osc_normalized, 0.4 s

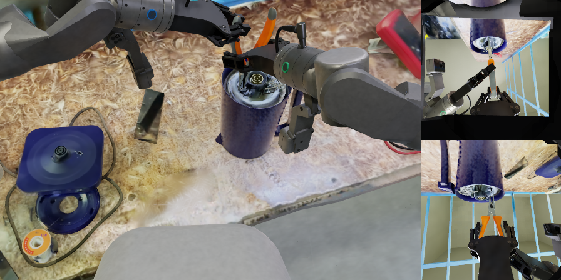R 501 -71 301, 75 34 -57, -41 91 -1, 68. L 495 -52 362, 36 -80 -48, 91 41 0, 15. Camera 19 6 803, 52 -2 -85, 0 -100 3

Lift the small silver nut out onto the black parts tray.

[-0.003, -0.001, 0.002, -0.004, 0.002, -0.002, -0.29, 0.000, 0.000, 0.000, 0.000, 0.000, 0.000, 0.78]
